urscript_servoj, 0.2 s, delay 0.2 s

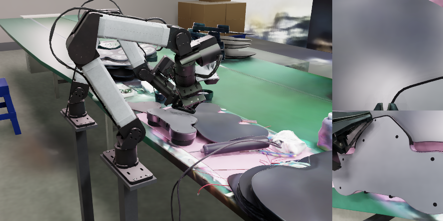R joints -14 63 51 -60 -37 3, 234 -171 177, 39 53 -75, -5 -80 -59, 98. L joints -25 106 43 27 34 17, 348 -46 62, 37 -79 -49, -88 -46 8, 4. Camera -371 -1055 526, 48 80 -35, 86 -52 0
servoj([-0.2377, 1.0917, 0.8980, -1.0514, -0.6503, 0.0550]) # right
rq_move(0) # right
servoj([-0.4360, 1.8529, 0.7443, 0.4671, 0.5921, 0.2979]) # left
rq_move(243) # left

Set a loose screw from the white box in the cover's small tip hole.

servoj([-0.4375, 1.8741, 0.7293, 0.5014, 0.5918, 0.2976]) # left
rq_move(255) # left
